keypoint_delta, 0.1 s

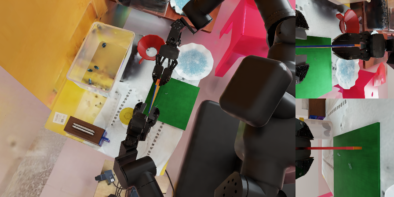R 50 1215 467, -31 50 -81, 93 0 -36, 4. L 5 1190 347, 31 50 81, 93 1 -36, 28. Camera 1317, 0 95 31, 100 0 0

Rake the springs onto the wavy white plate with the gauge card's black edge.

R499503501503500499494501502 L501504508504500498495500501
